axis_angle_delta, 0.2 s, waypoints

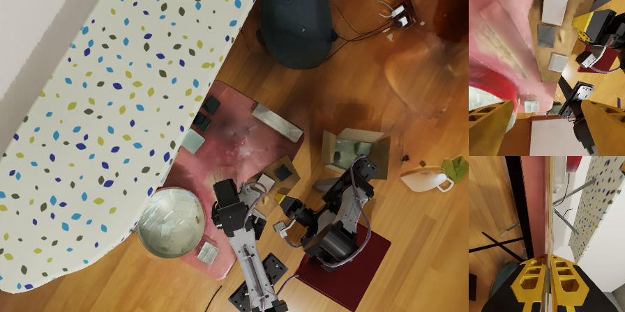R 150 -25 5, 99 11 -4, 3 3 100, 2. L 200 114 152, -13 -1 -99, -93 -34 13, 93. Camera 272 81 1304, 6 -8 -99, -72 -69 1

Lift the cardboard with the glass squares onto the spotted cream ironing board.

right position: 0.1 0.1 1.3; rotation: -0.99 -0.14 -0.03 0.8; gripper: 0.0
left position: 0.4 7.9 1.3; rotation: 0.17 -0.56 0.81 11.2; gripper: 9.3
